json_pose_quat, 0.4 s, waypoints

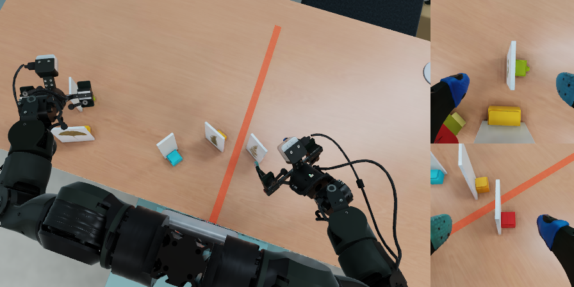R 277 -94 140, 43 70 -57, 83 -55 -5, 87. L 276 446 124, 52 25 -82, 41 -91 -1, 92. Camera 21 -35 1050, 25 8 -96, 31 -95 0
{"right": {"position": [0.277, -0.094, 0.140], "rotation": [0.240, -0.785, -0.410, -0.398], "gripper": 0.087}, "left": {"position": [0.276, 0.446, 0.124], "rotation": [0.070, -0.933, -0.198, -0.291], "gripper": 0.092}}

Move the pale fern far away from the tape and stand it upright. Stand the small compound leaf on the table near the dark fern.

{"right": {"position": [0.296, -0.066, 0.106], "rotation": [0.241, -0.783, -0.413, -0.398], "gripper": 0.048}, "left": {"position": [0.292, 0.451, 0.087], "rotation": [0.065, -0.937, -0.190, -0.287], "gripper": 0.048}}
